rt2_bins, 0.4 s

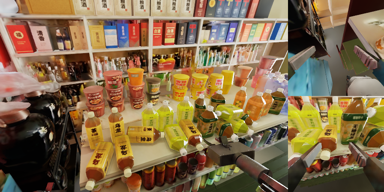R 539 -341 117, 93 12 -33, 13 -99 0, 54. L 504 437 -160, 73 2 -68, 1 -100 -2, 78. Base. Camera 68 0 604, 89 -4 -46, -4 -100 0

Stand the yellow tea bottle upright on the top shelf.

0 99 151 99 129 123 120 78 128 128 128 128 128 128 1 128 128 128
